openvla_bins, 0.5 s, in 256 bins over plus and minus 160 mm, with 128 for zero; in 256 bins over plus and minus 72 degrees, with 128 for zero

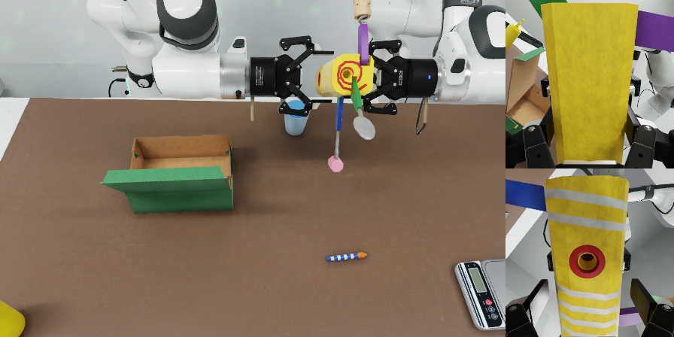R 156 -177 770, 100 1 0, 1 -99 -17, 88. L 182 -176 769, -100 -1 1, 0 -99 -16, 69. Camera 896, 0 -59 -81

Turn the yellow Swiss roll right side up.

128 128 128 128 128 128 137 128 128 128 128 128 128 84
